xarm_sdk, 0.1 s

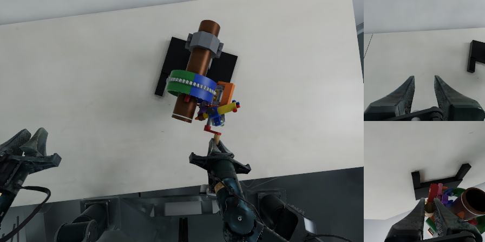R 236 -103 167, 63 3 -78, 28 92 26, 15. L 291 316 292, 74 3 -67, 4 -100 -1, 34. Camera 296 -17 696, 2 1 -100, -5 -100 -1
right.set_servo_cartesian([236.2, -103.1, 167.1, 161.4, 34.8, 152.4])
right.set_gripper_position(130)
left.set_servo_cartesian([291.1, 315.9, 291.6, -179.5, -47.8, 1.7])
left.set_gripper_position(291)

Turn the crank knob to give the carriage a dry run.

right.set_servo_cartesian([228.6, -122.1, 122.2, 167.0, 33.8, 153.0])
right.set_gripper_position(0)
left.set_servo_cartesian([291.0, 316.1, 291.5, -179.5, -47.8, 1.8])
left.set_gripper_position(294)
